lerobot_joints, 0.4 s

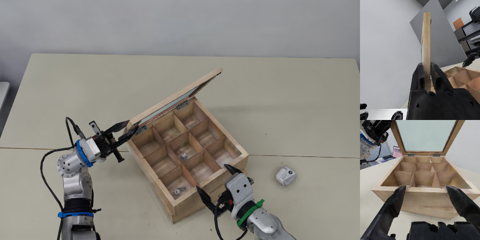R joints -27 -31 -1 -41 49 64 4, 327 -49 173, 73 64 -23, 66 -75 -1, 81. L joints -55 36 -3 44 -44 -28 -70, 396 137 291, 41 -83 39, -69 -56 -46, 11. Camera 3 -16 938, 54 6 -84, 6 -100 -4
{"right_j1.pos": -27.4, "right_j2.pos": -30.8, "right_j3.pos": -1.3, "right_j4.pos": -40.6, "right_j5.pos": 49.2, "right_j6.pos": 63.7, "right_j7.pos": 3.7, "right_grip.pos": 100, "left_j1.pos": -55.4, "left_j2.pos": 36.2, "left_j3.pos": -2.8, "left_j4.pos": 44.3, "left_j5.pos": -44.0, "left_j6.pos": -28.0, "left_j7.pos": -70.5, "left_grip.pos": 14}

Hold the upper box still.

{"right_j1.pos": -27.0, "right_j2.pos": -31.0, "right_j3.pos": -1.2, "right_j4.pos": -40.4, "right_j5.pos": 49.5, "right_j6.pos": 64.5, "right_j7.pos": 3.5, "right_grip.pos": 100, "left_j1.pos": -61.4, "left_j2.pos": 37.5, "left_j3.pos": -1.1, "left_j4.pos": 52.3, "left_j5.pos": -49.9, "left_j6.pos": -11.2, "left_j7.pos": -67.0, "left_grip.pos": 6}
